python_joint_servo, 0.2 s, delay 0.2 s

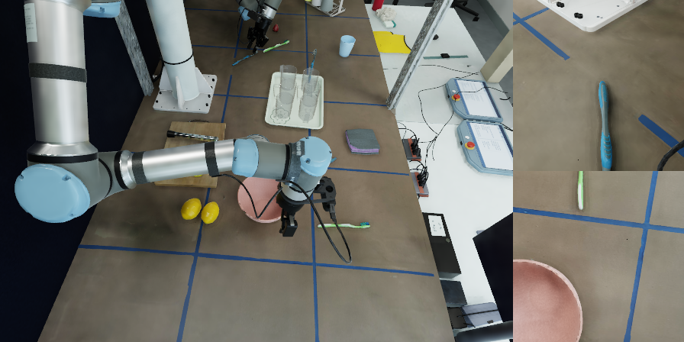R joints 85 -90 102 -105 136 -6, 456 -745 219, -13 3 -99, 12 -99 -5, 88. L joints -38 -97 -89 -145 -148 59, 290 334 42, -41 -40 -82, -70 72 0, 42. Camera 403 -1121 985, -3 57 -82, 100 7 1
right.servo_j([1.491, -1.571, 1.772, -1.837, 2.371, -0.102])
right.gripper.move(0.088)
left.servo_j([-0.663, -1.693, -1.552, -2.529, -2.584, 1.024])
left.gripper.move(0.042)

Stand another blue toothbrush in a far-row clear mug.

left.servo_j([-0.661, -1.696, -1.547, -2.531, -2.585, 1.024])
left.gripper.move(0.034)
